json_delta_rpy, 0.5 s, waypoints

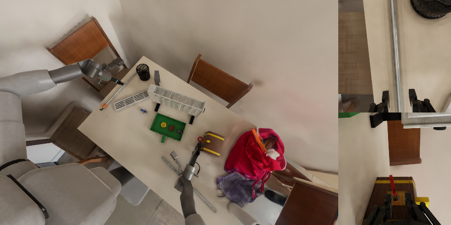R 480 -301 53, 98 16 -9, 9 1 100, 20. L 516 375 62, 31 -1 -95, -1 -100 0, 30. Camera 353 -161 871, 22 16 -96, 58 -81 0

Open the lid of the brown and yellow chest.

{"right": {"position": {"x": -29.9, "y": 0.6, "z": 29.2}, "rotation": {"roll": 8.7, "pitch": 2.3, "yaw": -0.4}, "grip": 0.37}, "left": {"position": {"x": -0.2, "y": -0.3, "z": -0.3}, "grip": 0.41}}
